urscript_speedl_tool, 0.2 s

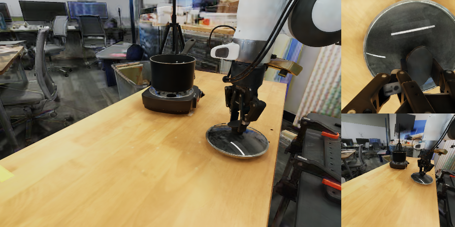R 185 267 467, 0 100 -1, 28 -1 -96, 37. Camera 331, 1 45 89, 100 -1 0

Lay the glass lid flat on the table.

speedl(in_tool([0.001, 0.003, 0.030, 0.00, 0.00, -0.01]), a=5)
rq_move(255)
